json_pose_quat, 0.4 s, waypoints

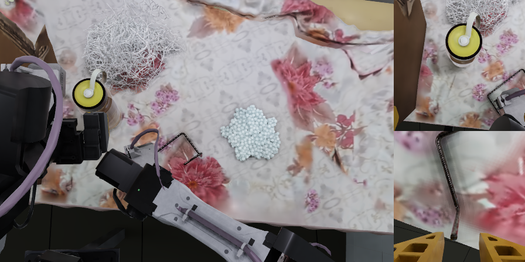R 170 45 61, 2 3 -100, 30 -95 -3, 26. L 271 173 321, 48 -1 -88, 1 -100 2, 94. Camera 155 3 851, 19 -7 -98, -2 -100 7
{"right": {"position": [0.170, 0.045, 0.061], "rotation": [0.014, -0.988, -0.151, -0.011], "gripper": 0.026}, "left": {"position": [0.271, 0.173, 0.321], "rotation": [0.007, 0.968, 0.005, 0.249], "gripper": 0.094}}

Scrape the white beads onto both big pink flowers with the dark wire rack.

{"right": {"position": [0.171, 0.046, 0.050], "rotation": [0.007, -0.989, -0.150, -0.004], "gripper": 0.019}}
